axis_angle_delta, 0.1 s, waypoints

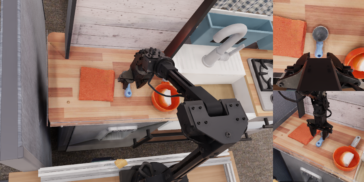R 281 21 54, -3 0 -100, 9 -100 0, 33. Camera -7 250 700, 36 -33 -87, -10 -94 31

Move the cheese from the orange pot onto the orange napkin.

position: -2.2 -11.8 2.0; rotation: -0.01 -0.17 -0.98 10.5; gripper: 4.4
